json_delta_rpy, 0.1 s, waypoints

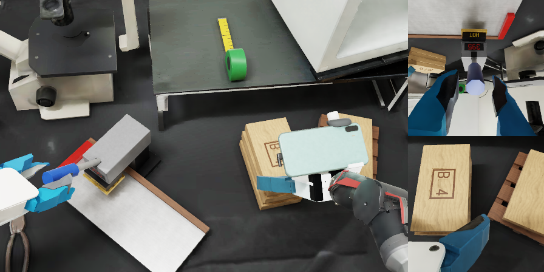R 365 -278 102, 60 6 -80, 7 -100 -1, 123. L 376 166 205, 54 -52 -66, 69 72 1, 40. Camera 3 5 918, 50 -12 -85, -15 -99 6

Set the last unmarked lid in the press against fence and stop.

{"right": {"position": {"x": -19.0, "y": -57.5, "z": 33.5}, "rotation": {"roll": -0.5, "pitch": 0.7, "yaw": -8.0}}, "left": {"position": {"x": -0.1, "y": 0.1, "z": -0.3}, "rotation": {"roll": 0.3, "pitch": 0.4, "yaw": -0.1}, "grip": 0.33}}
